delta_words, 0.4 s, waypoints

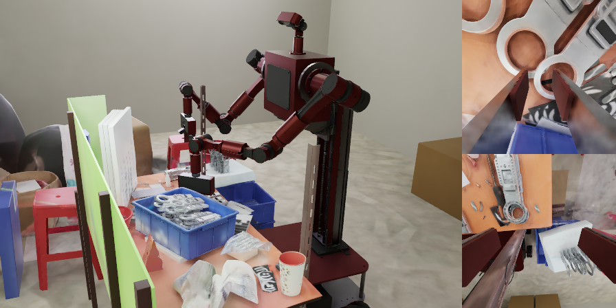R -225 751 2230, 0 100 2, -34 -2 94, 92. L -152 902 1790, 1 100 -1, 93 -1 -36, 28. Camera 917, 0 34 94, 100 0 0

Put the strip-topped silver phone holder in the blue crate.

R right 0 L right 0 tipaway 0 close 11
